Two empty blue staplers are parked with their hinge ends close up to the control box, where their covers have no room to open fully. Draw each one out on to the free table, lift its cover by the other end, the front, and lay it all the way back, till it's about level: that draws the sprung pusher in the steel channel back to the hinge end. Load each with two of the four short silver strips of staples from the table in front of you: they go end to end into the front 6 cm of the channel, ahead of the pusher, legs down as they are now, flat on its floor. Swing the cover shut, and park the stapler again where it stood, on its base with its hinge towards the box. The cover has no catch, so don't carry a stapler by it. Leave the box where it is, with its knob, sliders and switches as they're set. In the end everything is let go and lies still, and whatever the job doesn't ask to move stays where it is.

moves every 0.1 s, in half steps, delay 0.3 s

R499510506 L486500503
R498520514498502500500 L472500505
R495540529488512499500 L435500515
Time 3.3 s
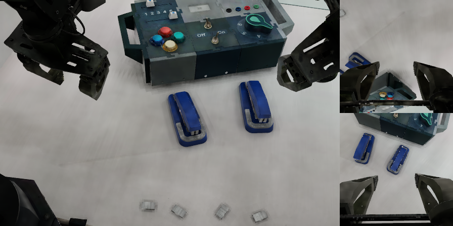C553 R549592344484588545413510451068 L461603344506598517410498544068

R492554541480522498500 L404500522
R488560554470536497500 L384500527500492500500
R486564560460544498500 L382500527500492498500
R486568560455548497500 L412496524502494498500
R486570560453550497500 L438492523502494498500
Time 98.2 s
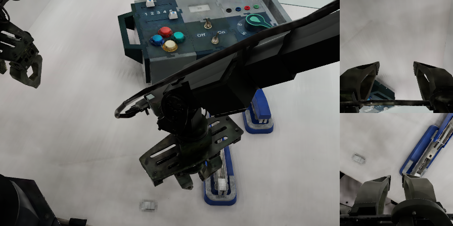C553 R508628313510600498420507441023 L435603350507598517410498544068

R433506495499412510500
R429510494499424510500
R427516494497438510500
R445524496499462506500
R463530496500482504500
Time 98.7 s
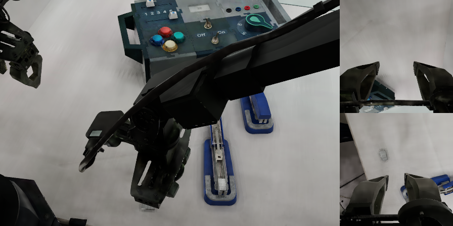C553 R496629312503600501476502403029 L435603350507598517410498544068

R476518499500494504500
R482508500
R486502501
R488502501
R488500501
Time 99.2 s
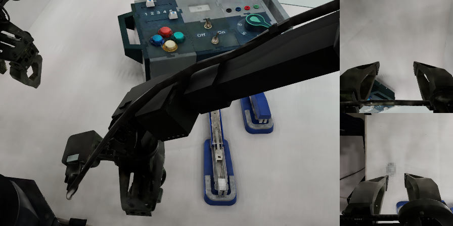C553 R490633311501600501492501400029 L435603350507598517410498544068

R492500499
R496500500
hold
hold
hold
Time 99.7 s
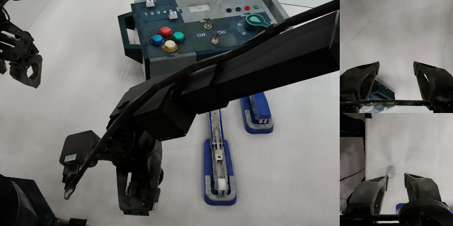C553 R489633311500600501493501400029 L435603350507598517410498544068

hold
R502506496
R503512492
R504526485
R510538481
R512540483
R513534489
R513520495
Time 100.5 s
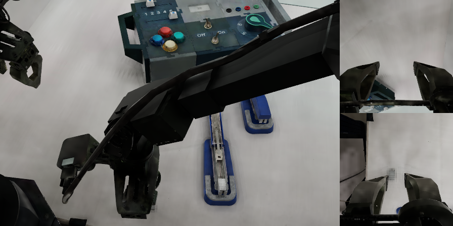C553 R488636310499600501494501400029 L435603350507598517410498544068

R512512495
R512508497
R512506497
R512506497
R512506497
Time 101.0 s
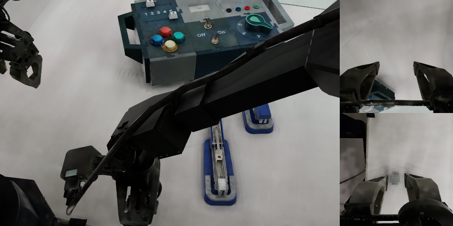C553 R488640309499600501494501400029 L435603350507598517410498544068

R510504497
R508502497
R502500500
hold
hold
hold
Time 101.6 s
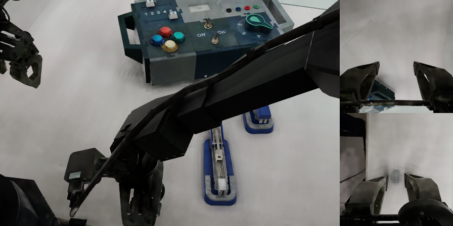C553 R490641308500600501493501400029 L435603350507598517410498544068

hold
R502500500500500500479
R500500502500500500479
R500500500500500500489
hold
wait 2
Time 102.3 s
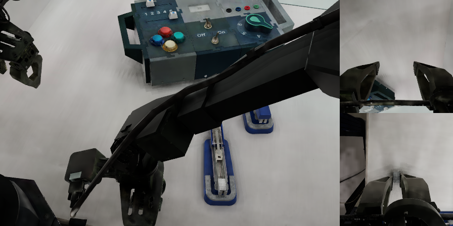C553 R490641308500600501493501400011 L435603350507598517410498544068

R498486500
R498474500
R506454503500518498500
R507436509502536498500
R520436514504558496500
R530442521504574496500
R539456524503582494500
R543466526503584494500
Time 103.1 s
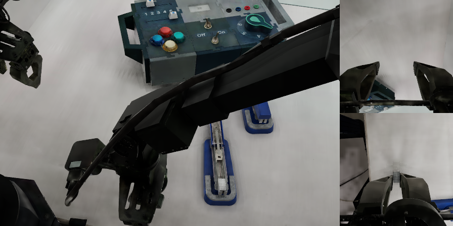C553 R492633308504600500473501404011 L435603350507598517410498544068

R545474525503584494500
R545478523503584492500
R547484525503586492500
R551490525503586492500
R560492530503582492500
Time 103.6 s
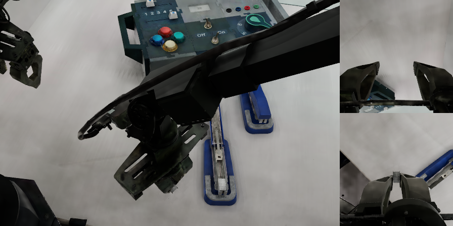C553 R502628313509600498420506441011 L435603350507598517410498544068

R568494533503578492500
R579498538502550496500
R587504541502526498500
R564512531502510500500
R536518520
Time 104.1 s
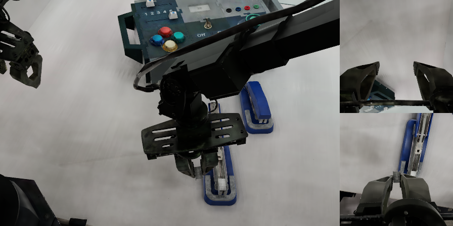C553 R515627318514599493401513496011 L435603350507598517410498544068

R513512507
R506508501
R506506499
R506504499
R506504499
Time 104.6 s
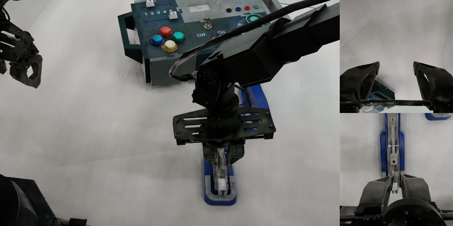C553 R523630323513599493401513501011 L435603350507598517410498544068

R506504499
R504502500
hold
hold
hold
R502510498
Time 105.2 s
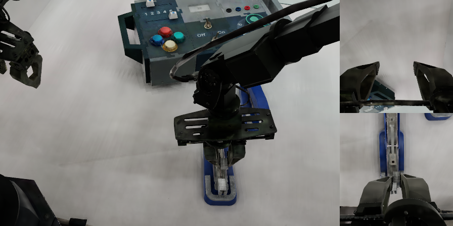C553 R524630323513599493401513501011 L435603350507598517410498544068

R502516496500498500500
R501518494
R500514496
R498508498
R500506498
R500504496
R498504498
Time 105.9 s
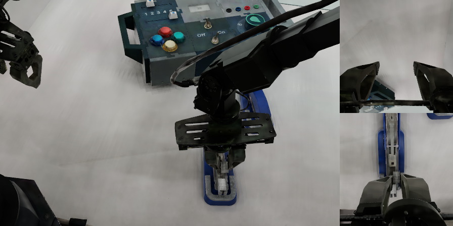C553 R524632322513599493401513500011 L435603350507598517410498544068

R498502496
R498504496
R496504496
R498502498
R494502499
R492502497
R488500499
R486498500
R486500498
R482498500
R484498500
R484498500
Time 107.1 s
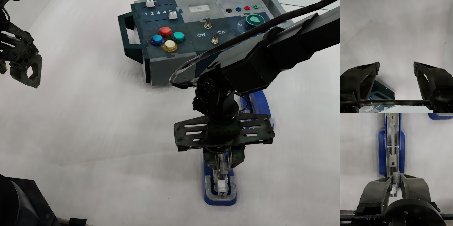C553 R524633322514599493401514499011 L435603350507598517410498544068

R486498500
R488500499
R488498501
R488498499
R488498501
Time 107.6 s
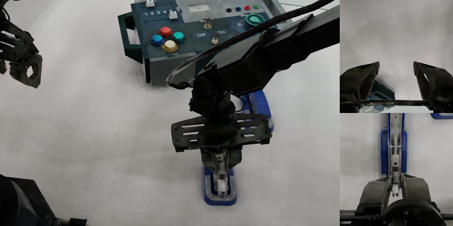C553 R523633322514599493401514499011 L435603350507598517410498544068

R488498499
R488498499
R490498499
R488496501
R488496501
R488498499
R488498499
R486498501
R486498501
R486498500
R486498500
R486498500
R484496502
R484496502
R484496502
R486496501
R486498500
R486496501
R488486501
R490478499
R500476498
R508478495
R508482495
R502486500
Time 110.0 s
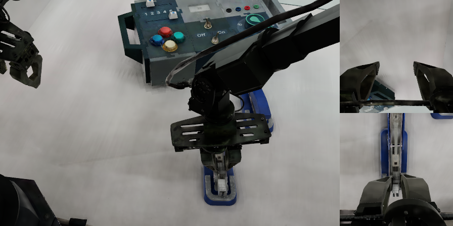C553 R523632322514599493401514499011 L435603350507598517410498544068

R498486504
R496488504
R494486505
R494486505
R498490502
R498494502
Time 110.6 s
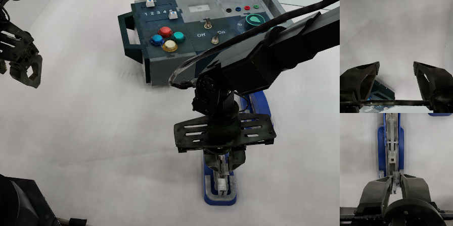C553 R524631321514599493401514499011 L435603350507598517410498544068

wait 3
R502508502
R504516504
R502518504
R504520500
R506518497
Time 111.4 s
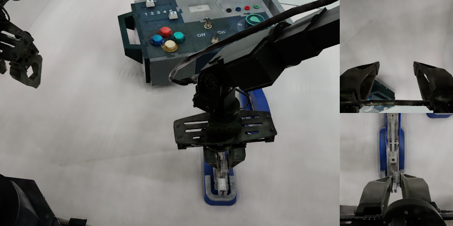C553 R523630322513599494401513500011 L435603350507598517410498544068

R504516498
R506514497
R506512495
R504510496
R504510496
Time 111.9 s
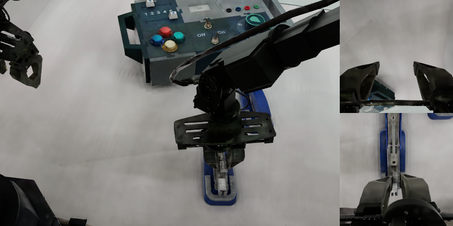C553 R523632322512599494401512500011 L435603350507598517410498544068

R502508498
R498506498
R494504501
R492502501
R490500499
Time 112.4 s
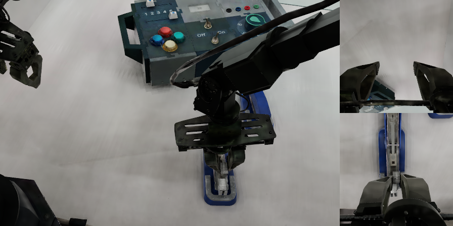C553 R524633322513599493401513500011 L435603350507598517410498544068

R488502501
R484500502
R484500500
R484500500
R484498502
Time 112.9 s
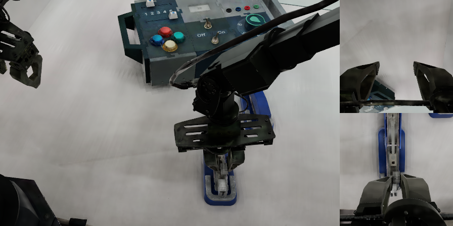C553 R524633322514599493401514500011 L435603350507598517410498544068

R486500501
R486498501
R486498500
R486498501
R486498500
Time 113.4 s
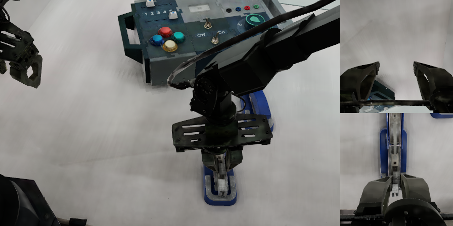C553 R523633322514599493401514499011 L435603350507598517410498544068

R488500499
R488498501
R488498501
R486498501
R486498500
R486498500
R486500500
R486500500
R486498500
R488498499
R490498501
R492498501
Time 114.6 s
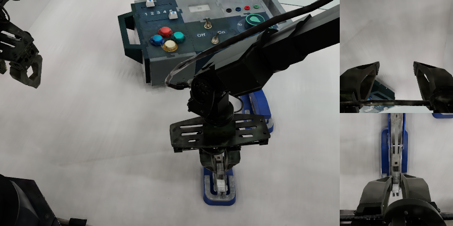C553 R522633322514599493401514499011 L435603350507598517410498544068

R492498501
R494498501
hold
hold
hold
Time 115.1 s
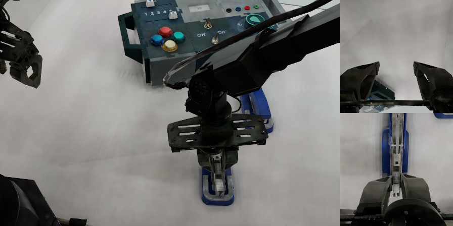C553 R521633322514599493401514499011 L435603350507598517410498544068

R498500500500502502508
R500500500500500500508
R500500500500500500505
R504500500
R504500500
R504500500
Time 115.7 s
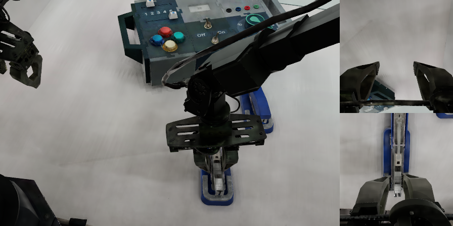C553 R520633322513599493401513500018 L435603350507598517410498544068

R504488500
R504478500
R503446506
R499416510
R497386532507500507510
R497370551511500509510
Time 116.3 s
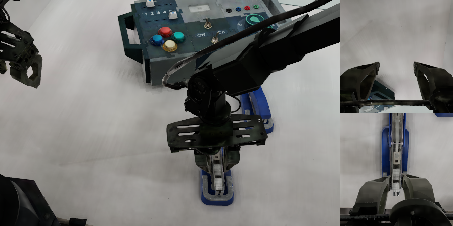C553 R521631321515599492401515500018 L435603350507598517410498544068

R502384590515502510518
R507408618515502510514
R509452640517502510520
R510484648519502512513
R510540632517502510509
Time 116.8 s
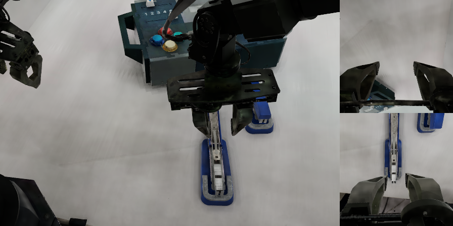C553 R521609333510599498401510500039 L435603350507598517410498544068

R508576616517502510500
R505608582515502508500
R502622558515500508500
R503616532511500505500
R508604515506500503500
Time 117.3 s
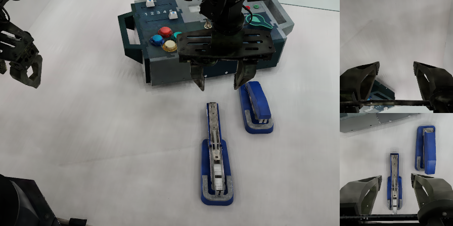C553 R522619358503600509400503502054 L435603350507598517410498544068

R511574505
R510550503
R511524505500502500488
R507512507500502500488
R509504507500502500493
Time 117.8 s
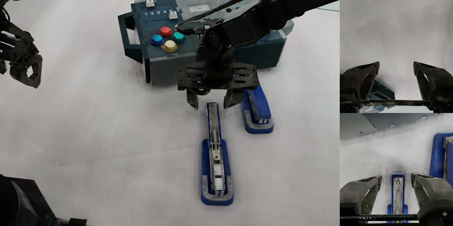C553 R521639361500599514400500501054 L435603350507598517410498544068

R507500507
R507498507
R507498509
R505498508
R505498510
R507500507
R507498509
R505500508
R505498510
R505496508
R507492505
R507494505
R507496505
R505496508502500500495
R505494508502500500495
R505494506502500500495
R503494506502500500495
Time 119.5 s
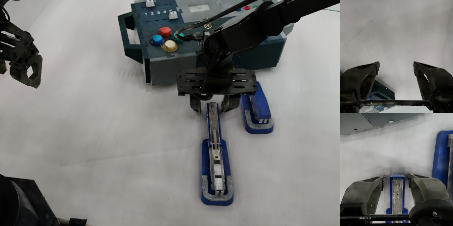C553 R521641361500599513400500501041 L435603350507598517410498544068

R504496504502502500495
R502494504502502502495
R500494504502500502495
R504496502500500500495
R500496498500500500495
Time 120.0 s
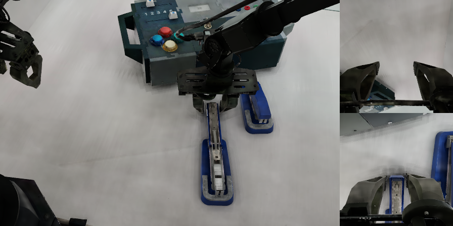C553 R522641362501599514400500502032 L435603350507598517410498544068

R500496498500500500495
R500496500500500500495
R498498498500498500495
R498496500500500500495
R498498500500500500495
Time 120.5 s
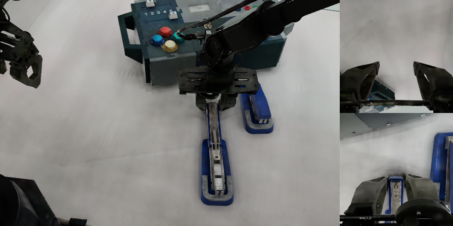C553 R522641362501599514400500502023 L435603350507598517410498544068

R500498500500500500495
R500492502498500500508
R500484502
R498470504496500500500
R497458508494500503500
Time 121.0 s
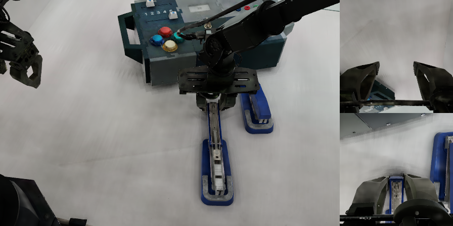C553 R522640362501599514400500502023 L435603350507598517410498544068

R496442504484500502500
R496430500474500503500
R497424488462502502500
R496422480456502503500
R495428470454502503500
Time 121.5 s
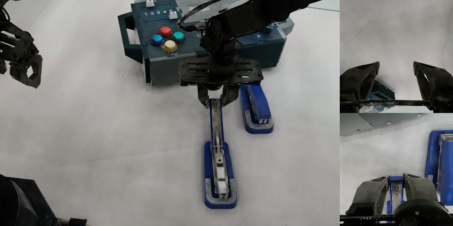C553 R523632360501600503400501501023 L435603350507598517410498544068

R494436466454502503500
R494452464458502503500
R494464464462500502500
R496478464506500499500
R496482464548500499500
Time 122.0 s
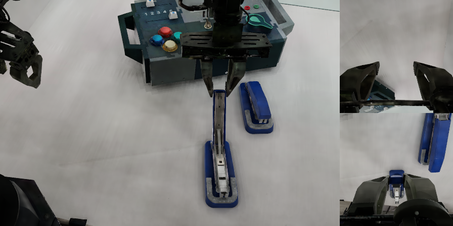C553 R522616352500595470400501502023 L435603350507598517410498544068

R492482461576498500500
R489484457584496499500
R493490456587496501500
R495494456586494499500
R496500458584492497500
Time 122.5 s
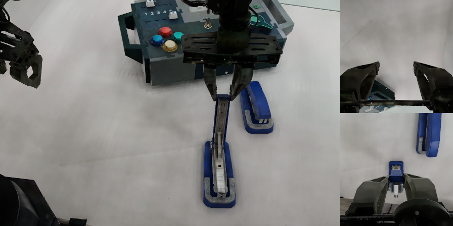C553 R522611344501600501400501504023 L435603350507598517410498544068

R494504458580488495500
R497508474551486492500
R495506490525484493500
R504506504507492493500
R504508504
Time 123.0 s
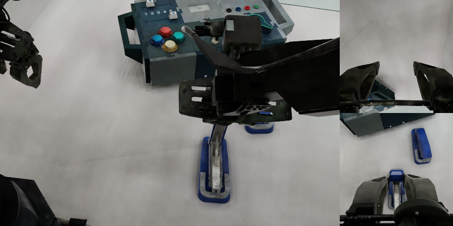C553 R521609334500583556400497504023 L435603350507598517410498544068

R502508502
R502508502
R504508502
R504510500
R502508500
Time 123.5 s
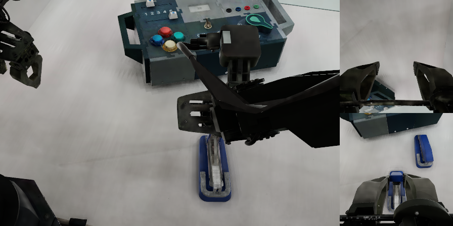C553 R520609335500581559400498501023 L435603350507598517410498544068

R502506500
hold
R500504500
hold
hold
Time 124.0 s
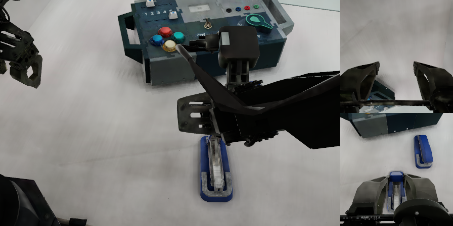C553 R521609335500581559400500501023 L435603350507598517410498544068

R499506486496500500500
R495508470492498501500
R496520448464498500500
R496532430440498500500
R495544432420504505500
R492552441410510506500
R489560451432510507500
R488562461461512508500
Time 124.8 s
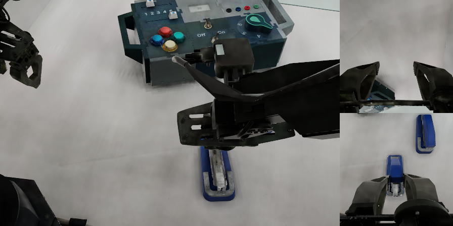C553 R522615324502595532400503496023 L435603350507598517410498544068

R487556471485506506500
R489552477494502505500
R494534483
R495514488
R497502492
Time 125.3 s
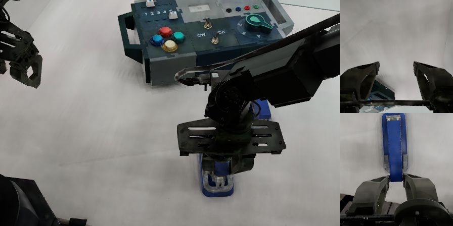C553 R521629316501600501400501500023 L435603350507598517410498544068

R497500494
R497500494
R497500494
R497500494
R498500496
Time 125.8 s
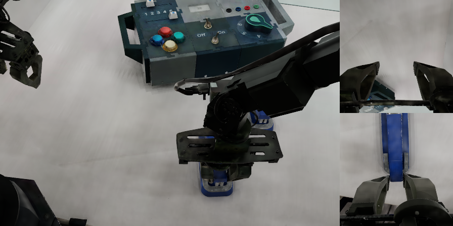C553 R521630316500600501400500500023 L435603350507598517410498544068

hold
hold
hold
hold
R500498502500500500517
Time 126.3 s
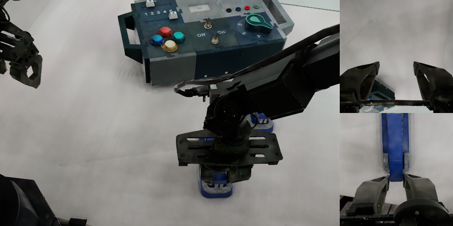C553 R521631315500600501400500500023 L435603350507598517410498544068

R500498500500500500517
R500498502500500500511
hold
hold
hold
hold
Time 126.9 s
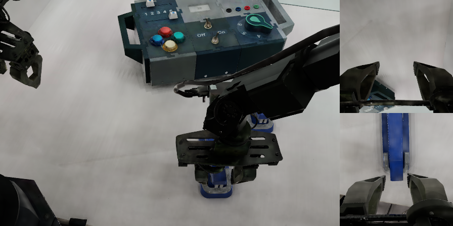C553 R521631315500600500400500500040 L435603350507598517410498544068

R499502512500500500525
R498506520500500502525
R499518542500498502517
R498530561500496500505
R498530557
R497526543
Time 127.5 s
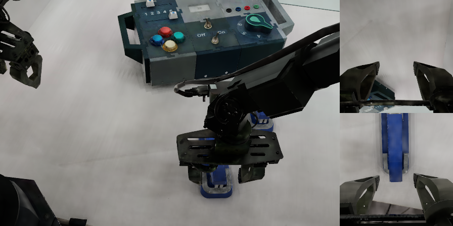C553 R521632317500600500400500498065 L435603350507598517410498544068

R495518525
R496510515
R495504509
R497502508
R497502508
